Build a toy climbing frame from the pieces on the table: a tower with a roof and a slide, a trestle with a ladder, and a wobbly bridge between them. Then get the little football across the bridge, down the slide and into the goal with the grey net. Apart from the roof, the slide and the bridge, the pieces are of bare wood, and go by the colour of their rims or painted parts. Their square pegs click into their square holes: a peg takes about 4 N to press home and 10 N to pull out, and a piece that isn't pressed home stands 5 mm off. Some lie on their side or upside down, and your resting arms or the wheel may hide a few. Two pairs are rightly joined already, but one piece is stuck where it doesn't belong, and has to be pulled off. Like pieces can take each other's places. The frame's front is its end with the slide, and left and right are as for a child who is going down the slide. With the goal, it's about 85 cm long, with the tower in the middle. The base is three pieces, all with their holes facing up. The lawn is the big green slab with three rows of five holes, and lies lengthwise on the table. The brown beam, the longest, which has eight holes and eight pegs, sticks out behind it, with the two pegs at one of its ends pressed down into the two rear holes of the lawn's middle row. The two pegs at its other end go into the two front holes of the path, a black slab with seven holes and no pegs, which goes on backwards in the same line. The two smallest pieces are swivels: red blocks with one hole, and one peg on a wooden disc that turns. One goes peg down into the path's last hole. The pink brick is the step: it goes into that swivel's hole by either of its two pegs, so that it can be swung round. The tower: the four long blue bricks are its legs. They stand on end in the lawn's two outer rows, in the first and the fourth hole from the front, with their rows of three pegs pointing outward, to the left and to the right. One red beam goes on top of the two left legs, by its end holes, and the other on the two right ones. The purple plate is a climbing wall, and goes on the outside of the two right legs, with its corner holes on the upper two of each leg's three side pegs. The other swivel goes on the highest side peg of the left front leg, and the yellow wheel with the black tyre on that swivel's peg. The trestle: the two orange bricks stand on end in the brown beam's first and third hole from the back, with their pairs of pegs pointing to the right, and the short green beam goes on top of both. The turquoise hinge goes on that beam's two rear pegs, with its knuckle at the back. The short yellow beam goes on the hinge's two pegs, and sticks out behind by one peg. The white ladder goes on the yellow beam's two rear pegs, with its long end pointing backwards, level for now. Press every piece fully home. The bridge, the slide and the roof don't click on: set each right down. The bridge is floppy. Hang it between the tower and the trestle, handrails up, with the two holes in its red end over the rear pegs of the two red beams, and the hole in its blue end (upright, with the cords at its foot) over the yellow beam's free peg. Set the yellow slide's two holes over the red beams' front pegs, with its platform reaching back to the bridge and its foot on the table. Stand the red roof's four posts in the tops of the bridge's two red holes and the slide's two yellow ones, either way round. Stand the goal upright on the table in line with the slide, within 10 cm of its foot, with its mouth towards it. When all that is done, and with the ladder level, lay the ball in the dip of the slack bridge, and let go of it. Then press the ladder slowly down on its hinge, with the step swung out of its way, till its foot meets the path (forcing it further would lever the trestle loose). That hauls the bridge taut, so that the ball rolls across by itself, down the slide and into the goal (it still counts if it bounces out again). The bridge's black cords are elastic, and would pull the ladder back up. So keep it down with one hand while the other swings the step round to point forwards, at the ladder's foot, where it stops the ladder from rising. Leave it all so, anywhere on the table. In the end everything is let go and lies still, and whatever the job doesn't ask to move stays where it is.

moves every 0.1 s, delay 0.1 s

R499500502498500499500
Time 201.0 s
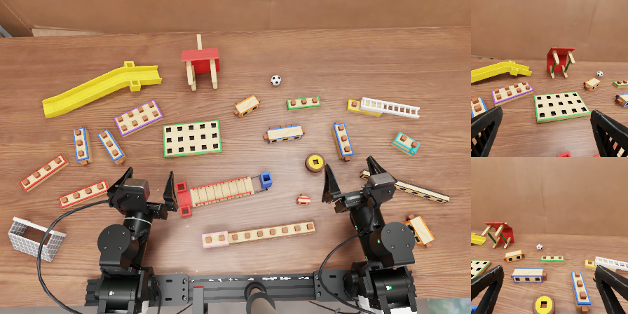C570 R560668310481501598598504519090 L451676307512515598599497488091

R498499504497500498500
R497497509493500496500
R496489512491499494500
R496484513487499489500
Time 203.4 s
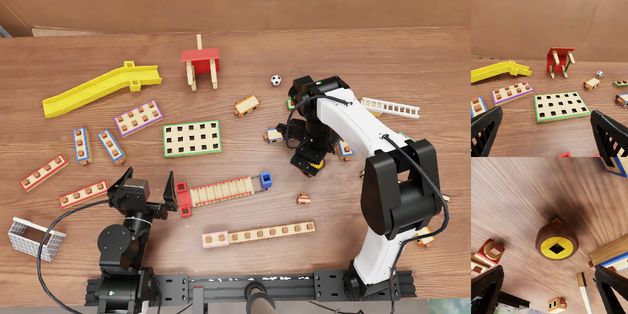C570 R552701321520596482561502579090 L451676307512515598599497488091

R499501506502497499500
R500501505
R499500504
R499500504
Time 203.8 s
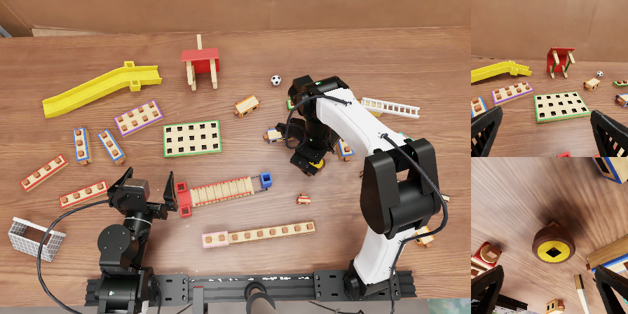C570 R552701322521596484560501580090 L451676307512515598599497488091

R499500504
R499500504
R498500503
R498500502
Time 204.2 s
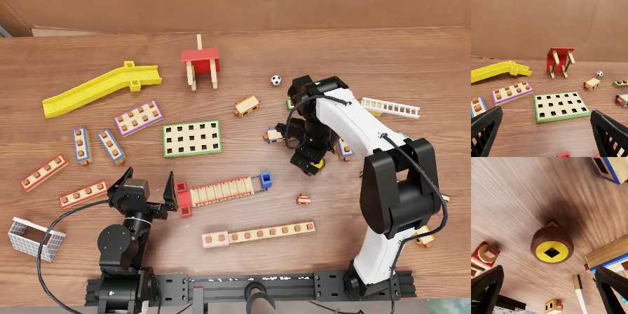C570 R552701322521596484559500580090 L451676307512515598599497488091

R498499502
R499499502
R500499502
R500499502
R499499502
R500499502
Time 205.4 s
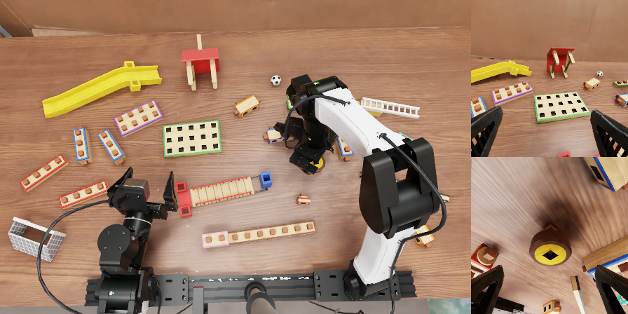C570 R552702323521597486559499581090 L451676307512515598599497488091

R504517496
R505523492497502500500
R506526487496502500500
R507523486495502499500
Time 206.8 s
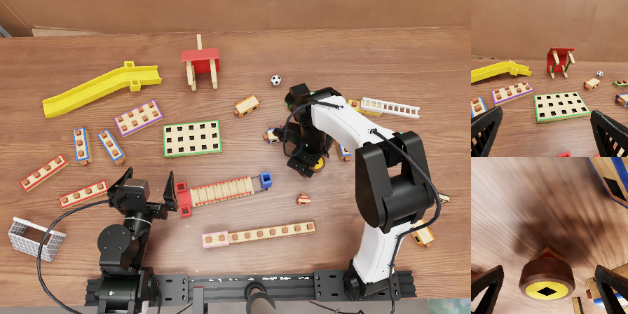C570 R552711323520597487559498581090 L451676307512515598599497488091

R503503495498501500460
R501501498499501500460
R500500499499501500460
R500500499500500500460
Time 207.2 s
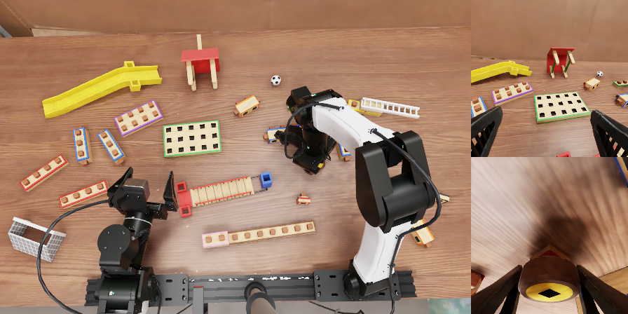C570 R553712322521597485559499581051 L451676307512515598599497488091

R500500500500500500460
R500500499500501500460
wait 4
R500498501
R500496502501500501490
R498488503
R497481504503500501490
R502468507503500501490
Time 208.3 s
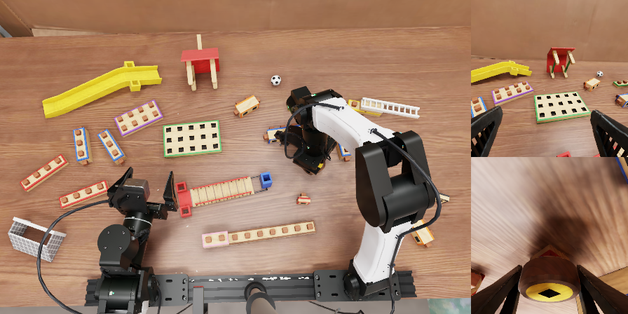C570 R553712321522596483559501580051 L451676307512515598599497488091

R505457515506500502490
R519449527511499503490
R531446534514498504490
R541450535515496503490
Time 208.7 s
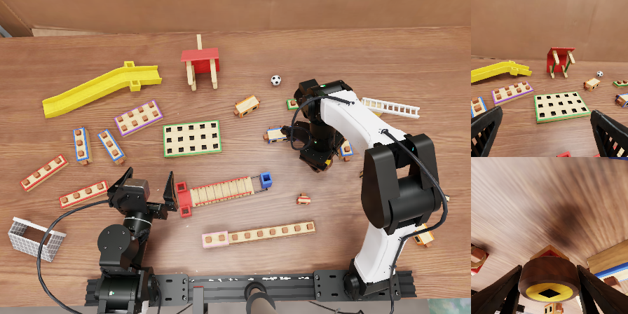C570 R558704322521596482562501579051 L451676307512515598599497488091

R545455534516494501490
R537466526512493499490
R529474522509494498490
R516485516505494498490
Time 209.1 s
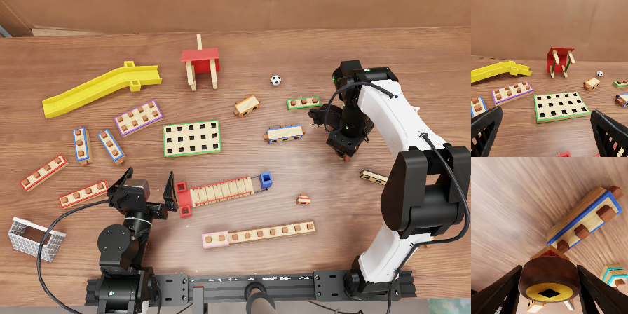C570 R572696329518598490563497578051 L451676307512515598599497488091

R508493513503495498490
R504497511502496499490
R503500510501497499490
R502498510502497499490
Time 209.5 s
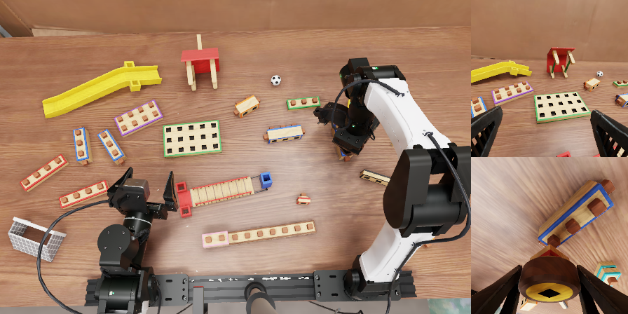C570 R574697330519598489561497580051 L451676307512515598599497488091

R502495511503498499490
R502493511504498499490
R502493511504498499490
R502493511504498499490
R502492511503498499490
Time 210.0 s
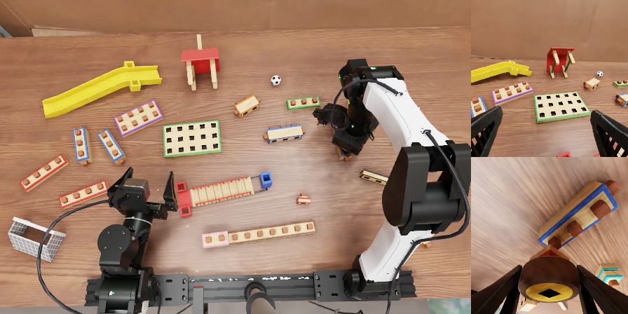C570 R574697330519598489560498580051 L451676307512515598599497488091

R502493509503498499490
R501495505
R501498501
hold
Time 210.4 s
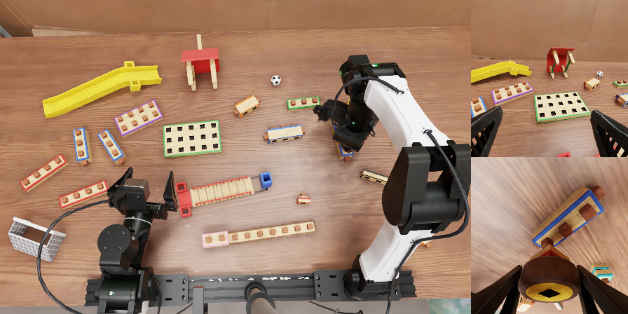C570 R574696332519598491559495581051 L451676307512515598599497488091

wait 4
R500501500
R500503499499501500490
R500506499498501500490
R500509498497501499490
R500512497496501499490
R499513497496501499490
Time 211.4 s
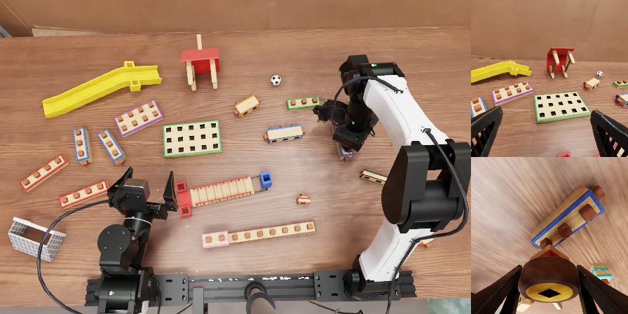C570 R575697332520597490558496581051 L451676307512515598599497488091

R499511497497501499490
R499509497497501499490
R500506497
R500506498
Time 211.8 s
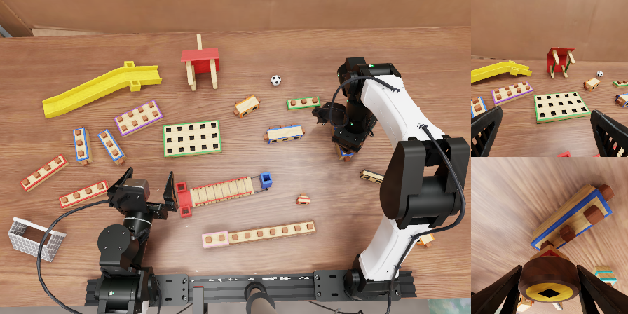C570 R575699332521597488558498581051 L451676307512515598599497488091

R500505498
R499504498
R499504498
R500503498
R500503499
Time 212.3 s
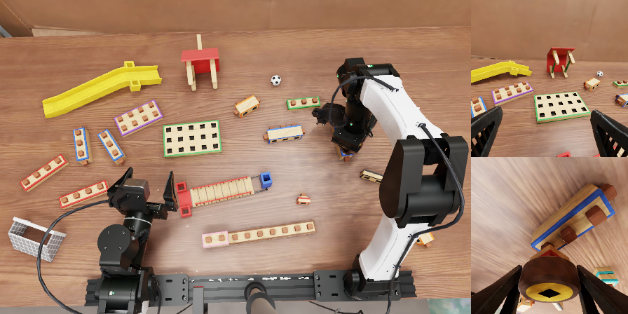C570 R575700332521597487559498581051 L451676307512515598599497488091

hold
hold
hold
hold
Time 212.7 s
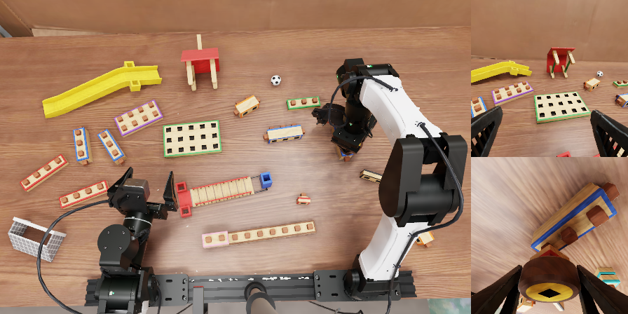C570 R575700332521597487559498581051 L451676307512515598599497488091

R499500499
R498499500
R498499499
R497499500501499500490
R497499501
R498499499
R498499499
R498499499
R498499499
R498499499
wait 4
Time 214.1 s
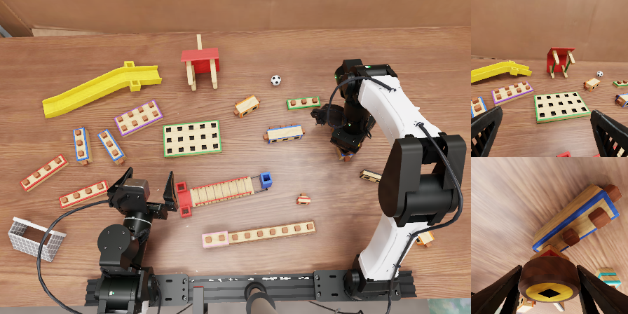C570 R574701331521597486559498581051 L451676307512515598599497488091

hold
R500498500
R500498500
R500498501
R500497501
R500497501
R500498501
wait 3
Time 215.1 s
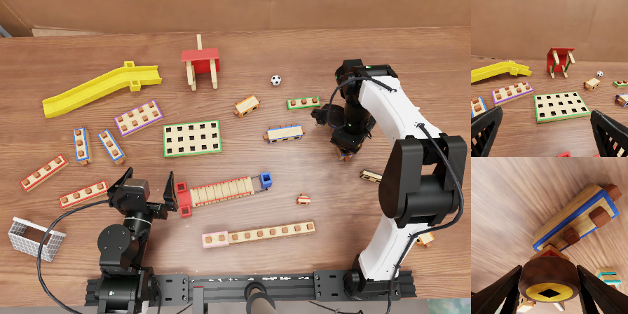C570 R574700331521597487559498581051 L451676307512515598599497488091

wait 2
R501500500
R502500500
R503500500
R503500500
R503500500
R503500500
R503500500
R503500499
R502500500
hold
R501501499
R500501499
R500503499498500500490
R500505498
R500507499
R500509498497500500490
R500509497496500500490
R500510497496500500490
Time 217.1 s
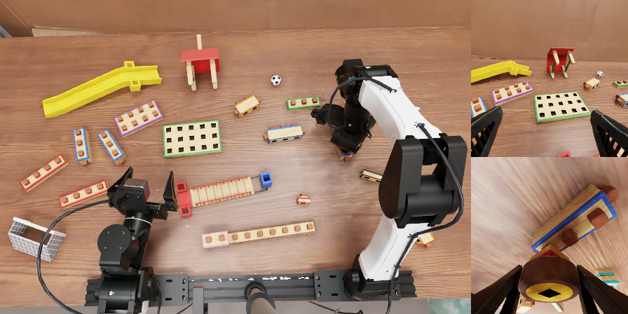C570 R574700332521597488558498581051 L451676307512515598599497488091

R500510497496500500490
R500510497496500500490
R500510497496500500490
R500510497496500500490
R500510497496501500490
R500508498497500500490
R499504499
hold
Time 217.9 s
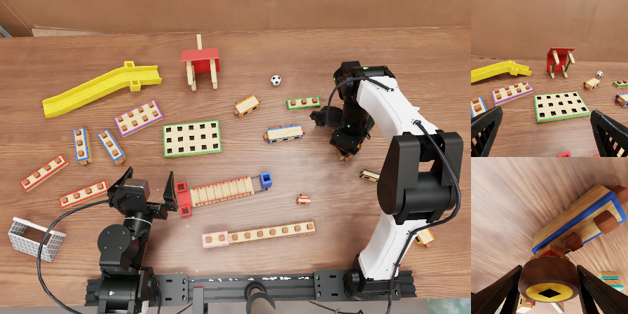C570 R575703331522596485558500581051 L451676307512515598599497488091

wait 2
R499504500
R499507499
R498509497498501502490
R497511495497501502490
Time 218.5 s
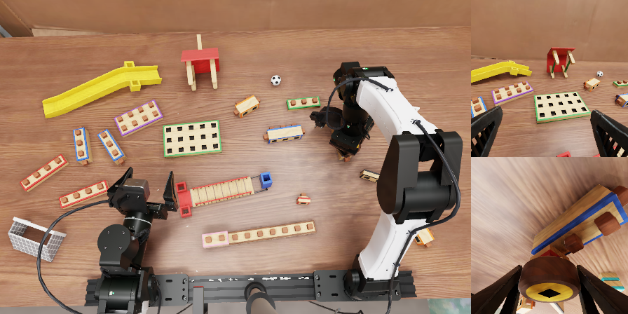C570 R575703331522596485558500582051 L451676307512515598599497488091

R495514494496501503490
R494518492495501504490
R493520489494501505490
R491522488493502506490
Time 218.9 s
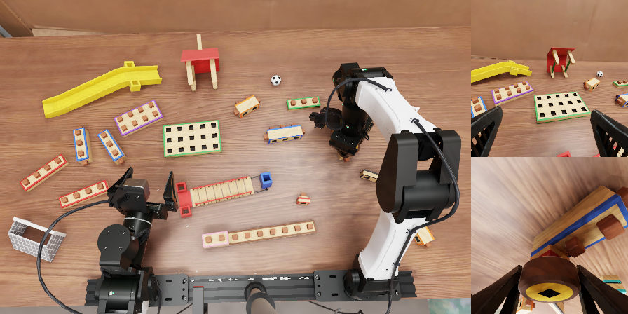C570 R575704331522596484558500581051 L451676307512515598599497488091

R491525486492502506490
R490527485492502507490
R490527485492502507490
R490527484492502507490
R490527484491502506490
R490527485491502506490
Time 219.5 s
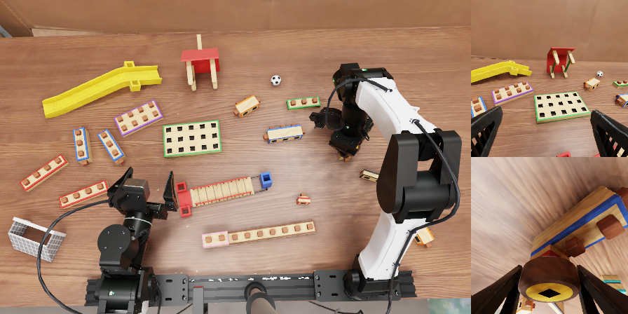C570 R575704331522596485558500581051 L451676307512515598599497488091

R493518489493501505490
R496510493496501503490
R498505496497501501490
R500499498499500500490
R501498500
R501496500
R501496500
R501496501
R501496501
R501496501
R501496501
R501496501
R501497502
R500497502
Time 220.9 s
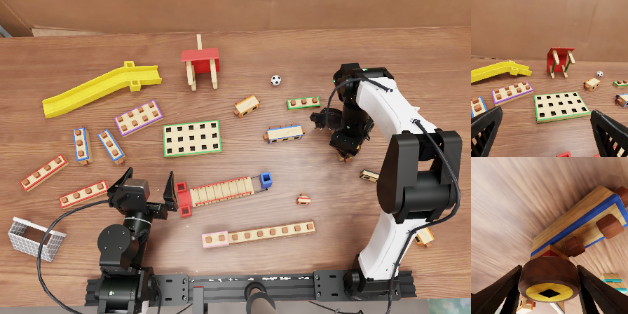C570 R575704330522596483558501581051 L451676307512515598599497488091

R500498503
R499498503
R499499502
hold
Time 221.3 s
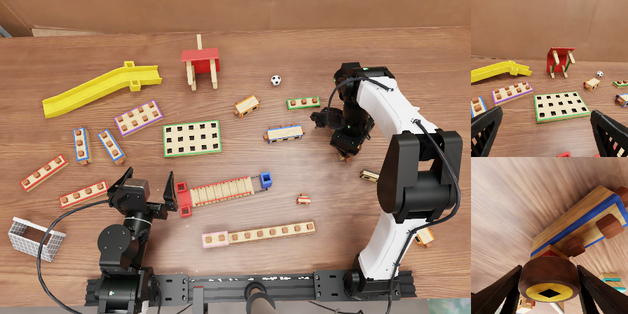C570 R575703331522596484558500582051 L451676307512515598599497488091

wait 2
R499501501
R498501501
R497502501
R498503501
R498502501
R499502501
R499502501
R499502501
R499501501
hold
R499501500501500499524
R499501500501500499524
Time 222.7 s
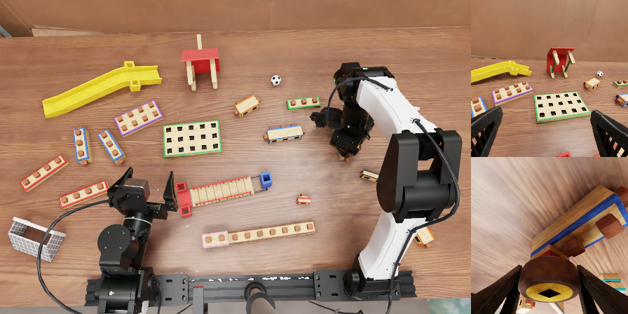C570 R575704331522596484558501582053 L451676307512515598599497488091

R499500499500500499519
R500500498
hold
hold
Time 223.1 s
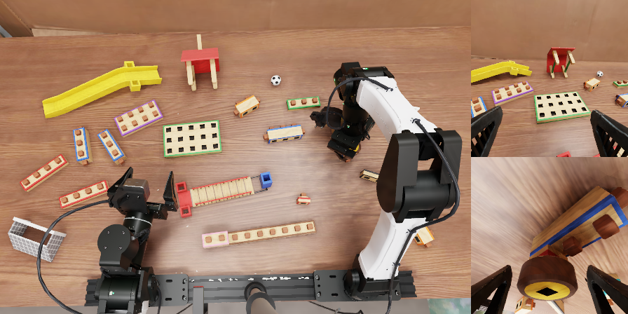C570 R575704331522596484558500581073 L451676307512515598599497488091

R499498499501499500500
R499496500
R499486500
R498477500502500500500
R507464498502498501500
R516455496503496501500
R536455484505489502487
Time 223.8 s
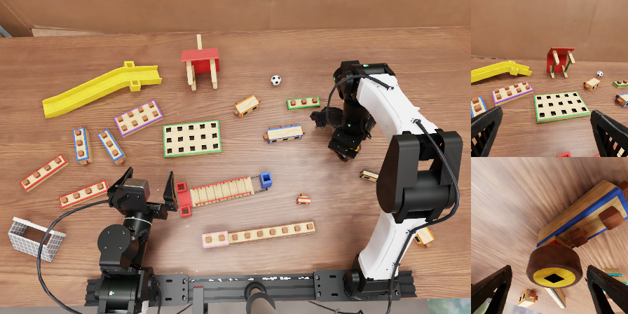C570 R575698329522596480557504582074 L451676307512515598599497488091

R553461475506484502487
R563479460503480501487
R564497453500476499493
R553512455498478498494
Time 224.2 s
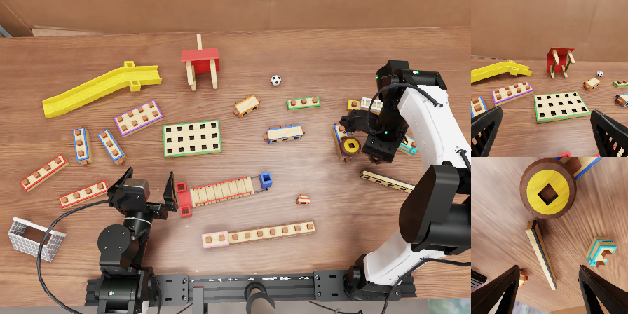C570 R593691320521597491548498588055 L451676307512515598599497488091

R543517460497481498500
R528519471497486498500
R517521479497489499500
R510516487498493499500
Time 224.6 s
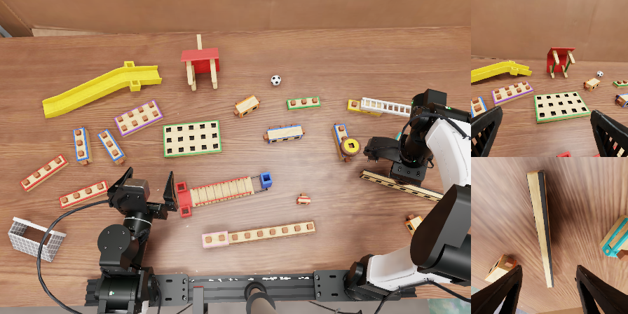C570 R604697311522597492538498593052 L451676307512515598599497488091

R507510490498495499500
R505504493499497499500
R505502493
R504501493
